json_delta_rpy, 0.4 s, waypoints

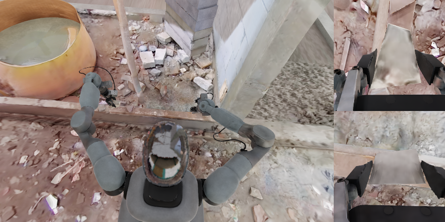R 626 -204 396, 45 6 -89, 13 -99 0, 72. L 613 445 402, 4 -25 -97, -99 -16 0, 56. Camera -102 -3 1540, 52 3 -85, 9 -100 2

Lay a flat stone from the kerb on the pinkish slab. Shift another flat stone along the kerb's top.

{"right": {"position": {"x": -138.6, "y": -76.2, "z": -9.3}, "rotation": {"roll": -0.4, "pitch": -0.1, "yaw": -3.0}, "grip": 0.34}, "left": {"position": {"x": 2.6, "y": -99.6, "z": 13.1}, "rotation": {"roll": -0.1, "pitch": 0.1, "yaw": 19.4}, "grip": 0.16}}
